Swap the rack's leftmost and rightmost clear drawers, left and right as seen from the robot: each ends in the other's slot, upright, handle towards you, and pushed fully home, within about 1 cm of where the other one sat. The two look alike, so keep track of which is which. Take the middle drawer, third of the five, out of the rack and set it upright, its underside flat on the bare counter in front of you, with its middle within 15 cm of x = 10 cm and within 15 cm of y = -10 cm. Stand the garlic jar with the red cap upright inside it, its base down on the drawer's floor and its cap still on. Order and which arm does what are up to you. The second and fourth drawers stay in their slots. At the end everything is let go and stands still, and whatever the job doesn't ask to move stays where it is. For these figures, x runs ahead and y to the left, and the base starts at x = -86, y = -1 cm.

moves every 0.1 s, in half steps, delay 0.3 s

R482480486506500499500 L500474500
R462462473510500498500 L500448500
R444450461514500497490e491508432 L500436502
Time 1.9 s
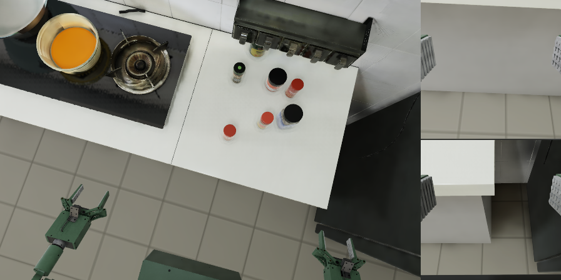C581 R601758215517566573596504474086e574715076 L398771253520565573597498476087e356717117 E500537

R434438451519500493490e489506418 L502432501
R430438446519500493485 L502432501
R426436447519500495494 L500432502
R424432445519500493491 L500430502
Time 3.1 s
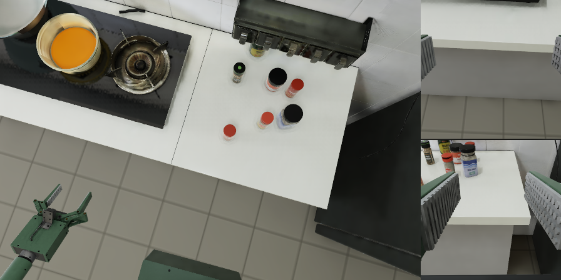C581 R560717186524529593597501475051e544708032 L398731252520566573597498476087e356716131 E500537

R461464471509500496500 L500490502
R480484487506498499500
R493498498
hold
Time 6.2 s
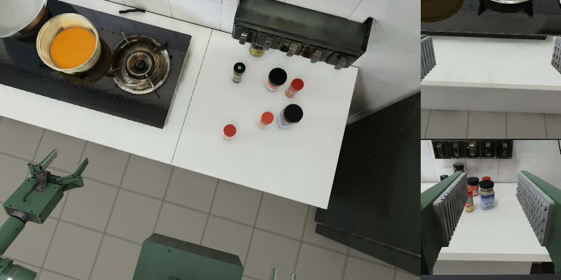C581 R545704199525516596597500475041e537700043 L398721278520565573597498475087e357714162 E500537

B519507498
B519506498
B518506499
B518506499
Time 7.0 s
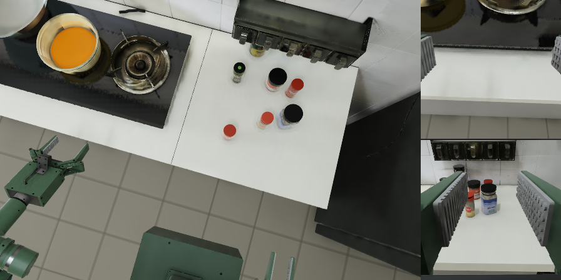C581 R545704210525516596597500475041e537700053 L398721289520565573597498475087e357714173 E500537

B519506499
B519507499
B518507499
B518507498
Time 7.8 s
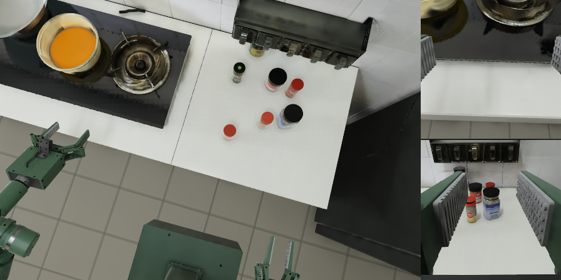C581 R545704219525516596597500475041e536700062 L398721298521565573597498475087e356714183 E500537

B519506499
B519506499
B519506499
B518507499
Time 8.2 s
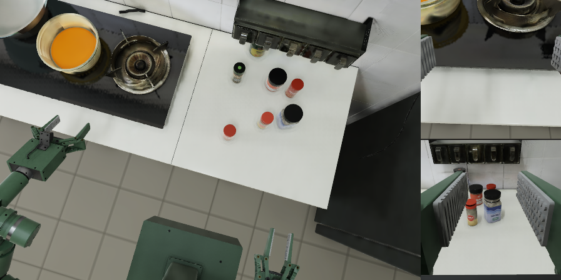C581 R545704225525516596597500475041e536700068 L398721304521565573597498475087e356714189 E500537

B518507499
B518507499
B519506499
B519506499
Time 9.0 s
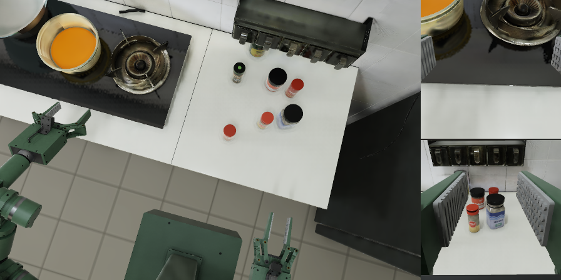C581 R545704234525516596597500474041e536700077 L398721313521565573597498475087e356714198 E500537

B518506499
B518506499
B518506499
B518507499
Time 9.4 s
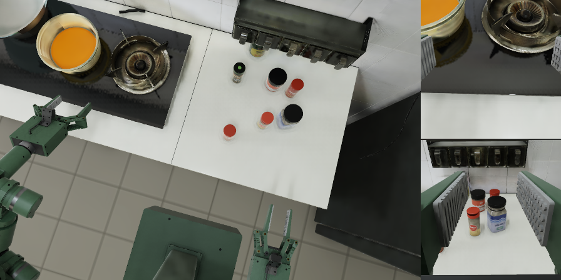C581 R545704239525516595597500474041e536700082 L398721319521565573597498475087e356714204 E500537

B519507499
B519507499
B519506499
B519506499
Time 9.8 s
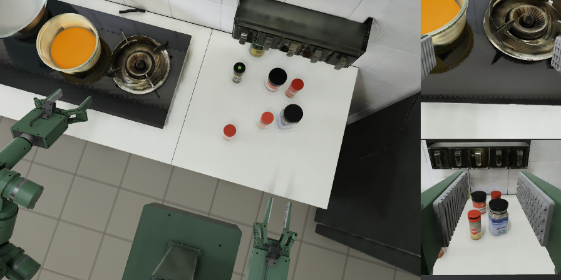C581 R544704245525516595597500474041e535700088 L398721324521565573597498475087e356714209 E500537

B519506499
B519506498
B518506498
B518506499
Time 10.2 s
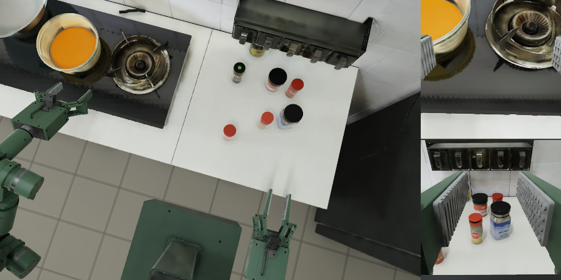C581 R544704249526516595597500474041e535700092 L398721329521565573597498474087e356714214 E500537

B518506499
B518506499
B519507499
B519507499
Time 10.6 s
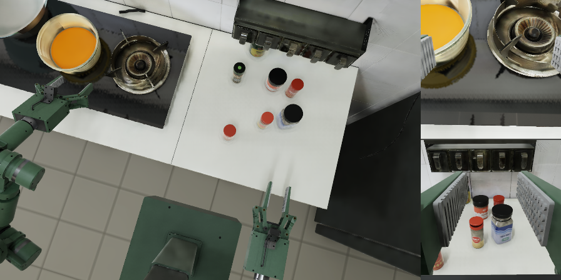C581 R544704255526516595597500474041e535700098 L398721335521565573597498474087e356714220 E500537

B519507499
B519506499
B519506499
B519506499
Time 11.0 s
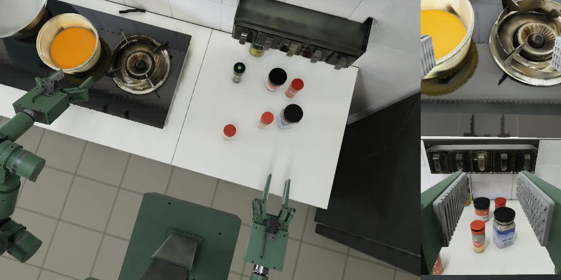C581 R544704259526516595597500474041e535700102 L398721339521565573597498474087e356714224 E500537

B518506499
B518506499
B518506499
B519506498
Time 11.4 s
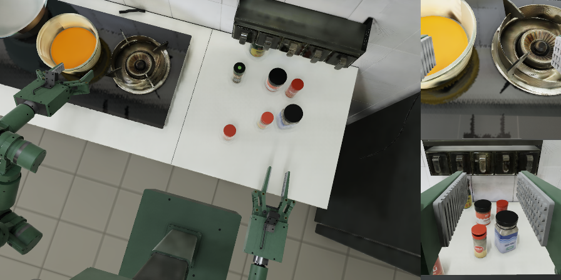C581 R544704264526516595597500474041e535700107 L398721344521565573597498474087e356714229 E500537

B519507498
B519507499
B519507499
B519506499
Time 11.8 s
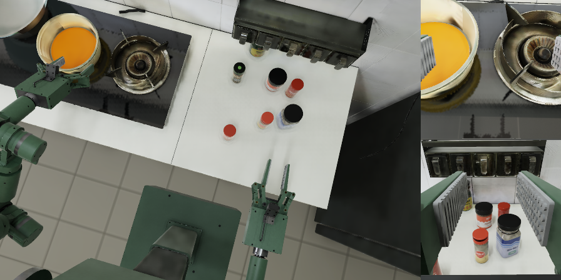C581 R544704269526516595596500474041e534700113 L398721350521565573597498474087e356714235 E500537

B519506499
B518506499
B518506499
B518506499
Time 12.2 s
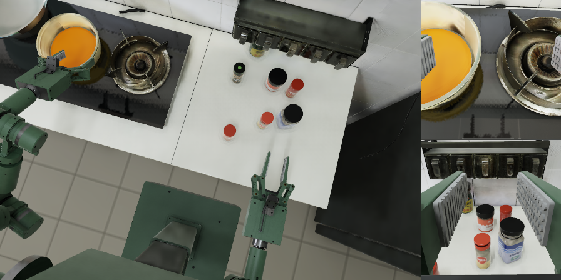C581 R544704275526516595596500474041e534700118 L398721355521565573597498474087e355714240 E500537

B519506499
B519506499
B519507499
B519507499
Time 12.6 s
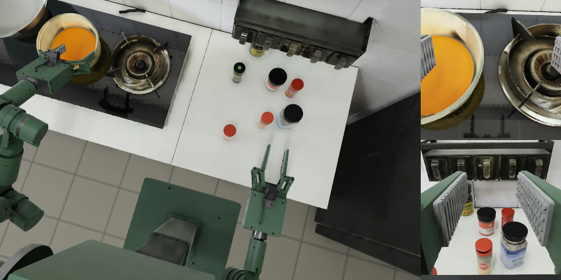C581 R544704279526516595596500474041e534700122 L398721359521565573597498474087e355714245 E500537

B518507499
B518506498
B518506498
B519506499
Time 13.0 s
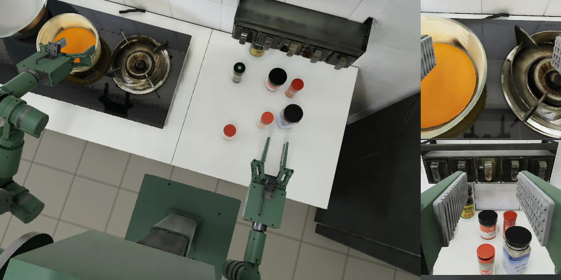C581 R544704285526516595596500473041e534700128 L398721365521565573596498474087e355714251 E500537

B514505499
B509503499
B505502499
hold
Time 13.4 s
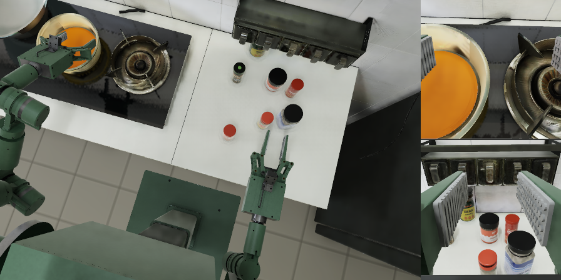C581 R544704289526516595596500473041e534700132 L398721370522565573596498474087e355714255 E500537

hold
hold
hold
R508508527494502502500
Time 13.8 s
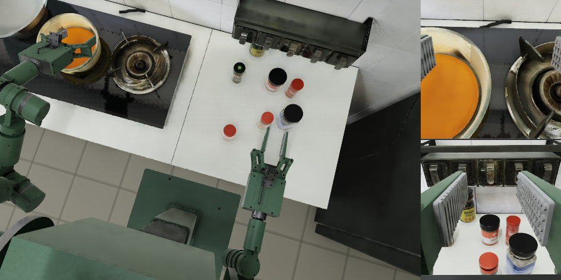C581 R544704290526516595596500473041e531700137 L398721371522565573596498474087e355714257 E500537

R516518556488502503500
R523524583483502507500
R528526600481500505500
R525524609482500509500e521556654
R527524611481502507500e548552663
R528520615481500505500
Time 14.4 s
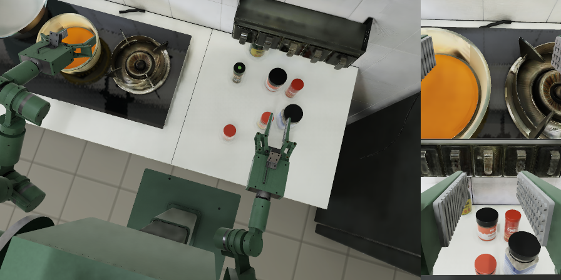C581 R549710307527529592596499472041e524704154 L398721371522565573596498474087e355714257 E500537

R528522615479500506500
R529522610481500505500e565496656
R530520606481500505500e582484643
R530514591486502502500
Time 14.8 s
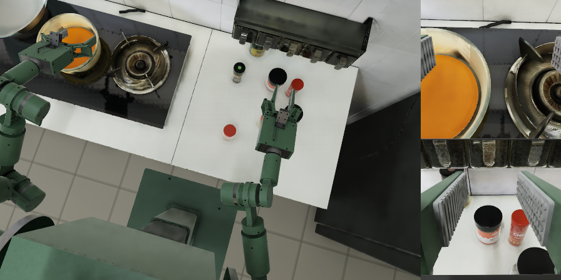C581 R555718330525546585596500472041e531711187 L399721372522565573596498473087e355714257 E500537

R524506576494502502500
R517508562e545480556
R517502551e544484544
R517502539499500498494
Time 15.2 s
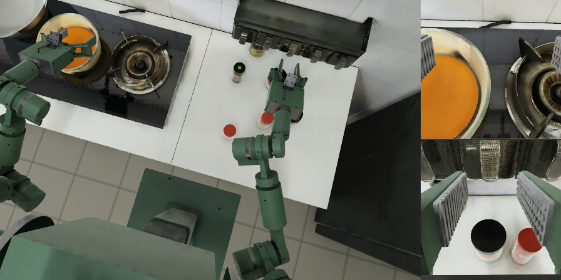C581 R560723350524556579596500471041e542707212 L399721372522565573596498473087e355714257 E500537

R510498526500500500494
R504498515500500500472
R501500504500500500477
R500500500500500500486
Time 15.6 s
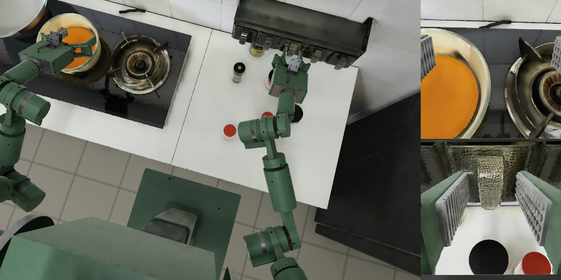C581 R563723358524556579596500471036e547704220 L399721372522565573596498473087e355714257 E500537

R500500500500500500490
R500500500500500500490
R500500500500500500490
R495500481
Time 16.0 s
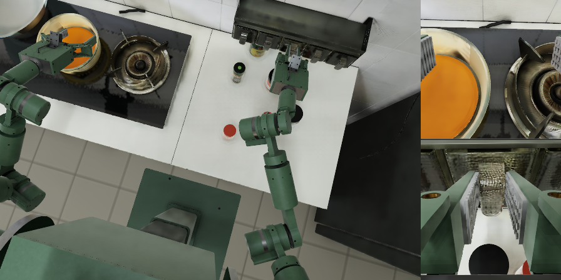C581 R563723360524556579596500471021e548703221 L399721372522565573596498473087e355714257 E500537

R487500460
R483500455
R485502454
R483502447e502522456
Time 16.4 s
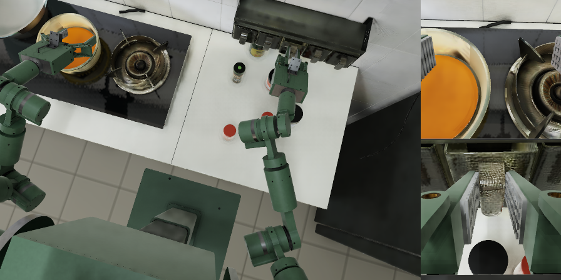C581 R562723355524556579596500471021e547705218 L399721372522565573596498473087e355714257 E500537

R481500439e505522451
R481502433
R477502426
R475500420
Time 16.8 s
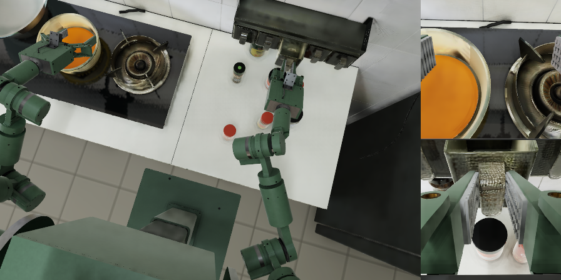C581 R558723344524556579596500471021e545709208 L399721372522565573596498473087e355714257 E500537

R474504416
R484508399e507518407
R494512385e519516391
R505516380
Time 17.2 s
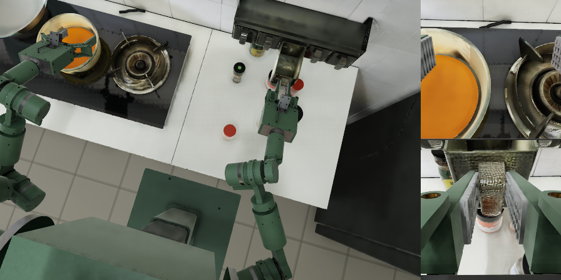C581 R554723329524556579596500471021e543713195 L399721372522565573596498473087e355714257 E500537

R508518381
R508518381
R510518381
R509522379
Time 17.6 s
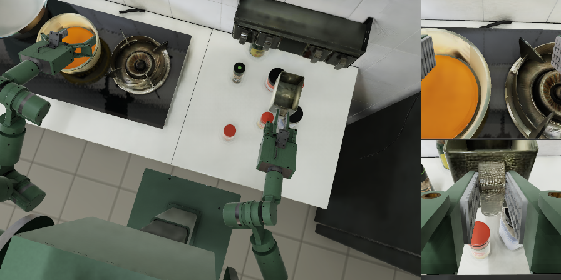C581 R554725301524556580596500471021e545714168 L399721372522565573596498473087e355714257 E500537

R507522377
R506550405
R506580426
R506596461
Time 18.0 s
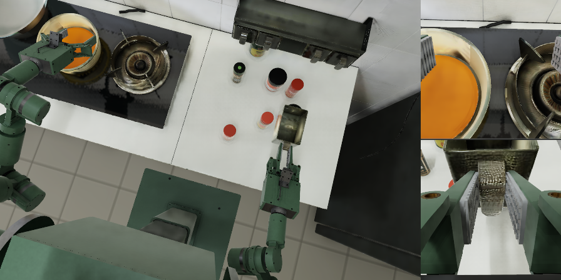C581 R556728279524555580596500471021e550708143 L399721372522565573596498473087e355714257 E500537

R501606487
R501600498
R504600499
R502576499
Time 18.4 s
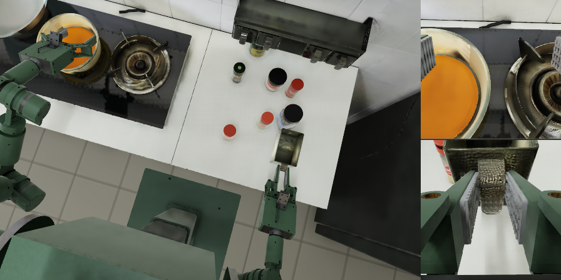C581 R556746267524556579596500471021e558698126 L399721372522565573596498473087e355714257 E500537

R502552499
R500534500
R500522500
R500512500500500500519
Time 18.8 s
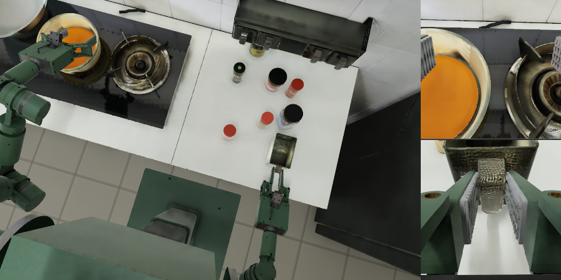C581 R556764267524556579596500471021e560699127 L399721372522565573596498473087e355714257 E500537

R501504502500500500519
R501500502500500500517
R500500500500500500505
hold
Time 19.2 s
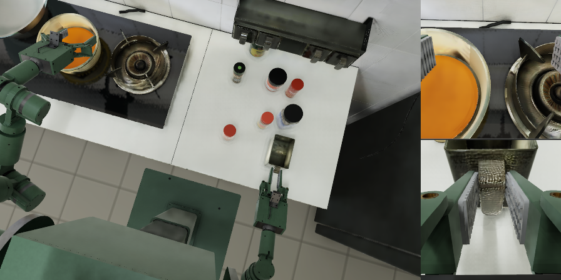C581 R556768267524556579596500471028e560700129 L399721372522565573596498473087e355714257 E500537

hold
R498472492
R496444487
R497418490500500500505
R497394497500500500505
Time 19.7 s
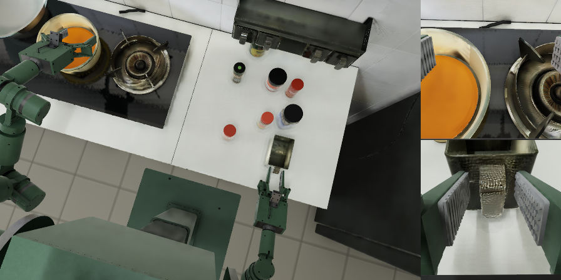C581 R556767266524556579596500471037e560700128 L399721372522565573596498473087e355714257 E500537

R491400527
R487408556
R472436585
R459464605
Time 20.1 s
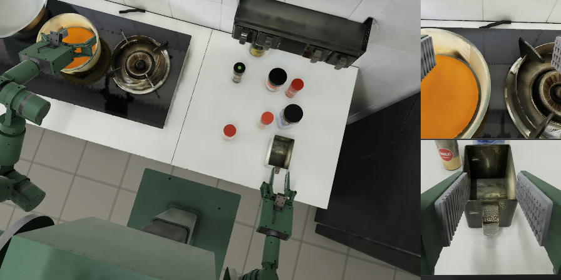C581 R556748266524556579596499471040e557698126 L399721372522565573596498473087e355714257 E500537

R459472611
R458472614
R459472611
R457474612
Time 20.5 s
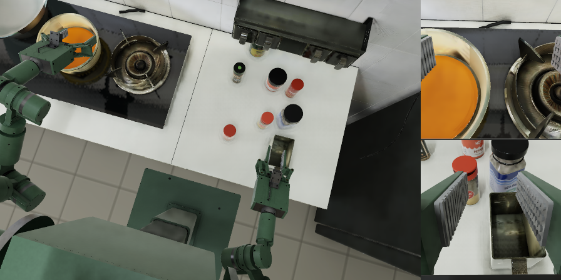C581 R550737284524557579596499471040e546708145 L399721372522565573596498473087e355714257 E500537

R457474612
R460474609
R460472609
R458472610
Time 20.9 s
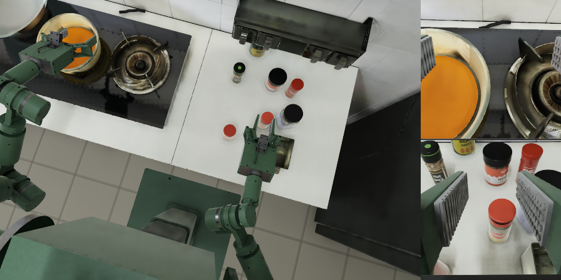C581 R541733308524556579596499471040e536713173 L399721372522565573596498473087e355714257 E500537

R458472610
R459474612e506462615
R460474607e513454613
R463472610
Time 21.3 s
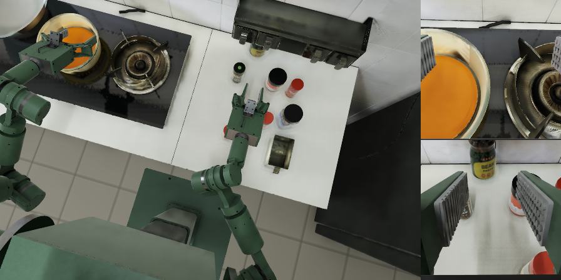C581 R532728332524556579596499471040e531709198 L399721372522565573596498473087e355714257 E500537

R477480594
R491488579
R504498565e523460558
R513500554e528466548
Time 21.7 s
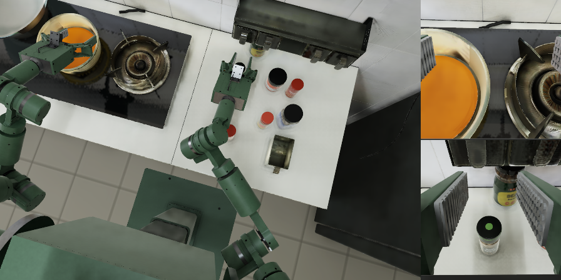C581 R523724355524556579596500471040e532699221 L399721372522565573596498473087e355714257 E500537

R516498541502500499494
R510498528502500499494
R506500515500500500471
R503498503500500500476
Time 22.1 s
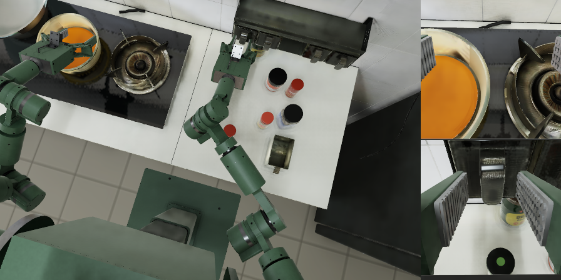C581 R524724368524556579596500471040e535690232 L399721372522565573596498473087e355714257 E500537

R500498500500500500486
R500500500500500500490e512496507
R500500500500500500490e512496507
R502498501499500498490
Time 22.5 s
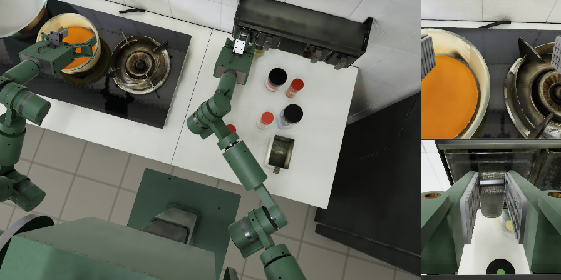C581 R525723371524556580596500471021e535688234 L399721372522565573596498473087e355714257 E500537

hold
hold
hold
hold
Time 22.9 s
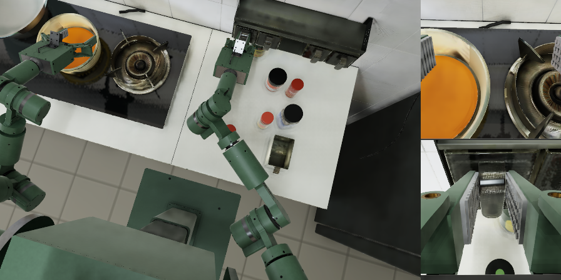C581 R525723371524556579596500471021e536688235 L399721372522565573596498473087e355714257 E500537

hold
hold
R495500481
R489502462
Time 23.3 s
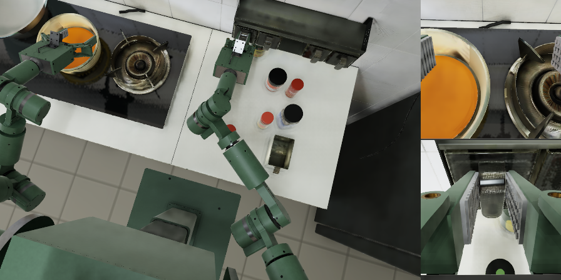C581 R525723371524556579596500471021e537688235 L399721372522565573596498473087e355714257 E500537

R485502454
R487502454
R483502449e513528471
R482502443e514528469
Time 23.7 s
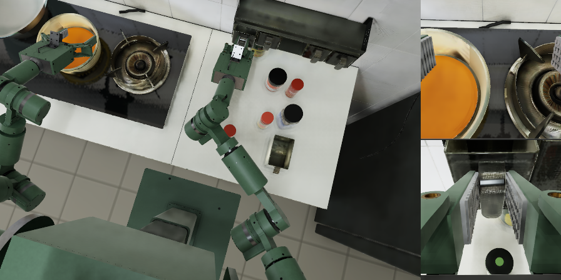C581 R523723365524556579596500471021e537692231 L399721372522565573596498473087e355714257 E500537

R479500435
R477502427
R476500424
R476500422
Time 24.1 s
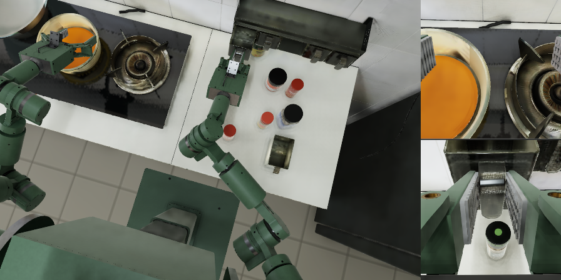C581 R520723354524556579596500471021e538698224 L399721372522565573596498473087e355714257 E500537

R516504416506494500490
R559508415512488499490e586562401
R602520427513486496490e627554389
R625522448515484496490
